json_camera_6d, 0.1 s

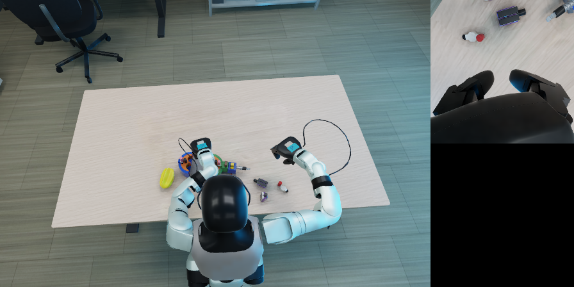R 273 65 1016, 2 48 88, -75 -58 33, 21, tips -11 68 125, -10 96 123, -47 42 56. L -37 52 1102, 14 47 87, -9 -87 48, 11, tips 9 71 124, 10 90 127, 46 40 54. Camera 1105, -2 -47 -88
{"right": {"position": [0.273, 0.065, 1.016], "rotation": [-0.665, 0.661, -0.348, -0.747, -0.579, 0.328], "gripper": 0.021, "thumb": [-0.011, 0.068, 0.125], "index": [-0.010, 0.096, 0.123], "middle": [-0.047, 0.042, 0.056]}, "left": {"position": [-0.037, 0.052, 1.102], "rotation": [-0.987, 0.145, 0.075, -0.092, -0.871, 0.483], "gripper": 0.011, "thumb": [0.009, 0.071, 0.124], "index": [0.010, 0.090, 0.127], "middle": [0.046, 0.040, 0.054]}}

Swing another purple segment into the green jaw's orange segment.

{"right": {"position": [0.273, 0.066, 1.016], "rotation": [-0.665, 0.660, -0.349, -0.747, -0.579, 0.328], "gripper": 0.025, "thumb": [-0.011, 0.069, 0.125], "index": [-0.010, 0.095, 0.123], "middle": [-0.047, 0.042, 0.055]}, "left": {"position": [-0.037, 0.057, 1.109], "rotation": [-0.986, 0.148, 0.077, -0.092, -0.867, 0.489], "gripper": 0.000, "thumb": [0.009, 0.071, 0.124], "index": [0.010, 0.090, 0.127], "middle": [0.046, 0.040, 0.054]}}
